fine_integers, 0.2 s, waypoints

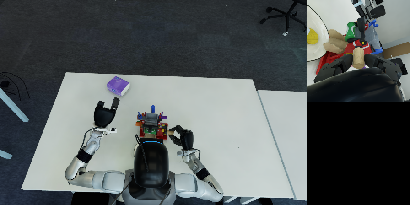R 273 -102 161, 51 82 -25, 49 -4 87, 18, tips -14 72 128, -14 99 126, -50 43 60. L 330 183 312, 90 -11 -42, 29 -55 78, 69, tips 13 42 126, 14 121 134, 45 40 55. Camera -152 3 1053, 56 -1 -83, 2 -100 3
27302,-10154,16064,11816,21358,18797,1790,-1365,7221,12782,-1382,9858,12560,-4976,4292,5984,33030,18292,31154,20082,9876,12035,6854,1348,4188,12579,1361,12056,13376,4501,3975,5474

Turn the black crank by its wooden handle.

27616,-10263,16451,12017,21367,18798,0,-1365,7221,12782,-1393,9898,12572,-4973,4294,5964,33032,18276,31145,20086,9879,12032,7563,1323,4269,12586,1361,12055,13376,4500,3976,5466
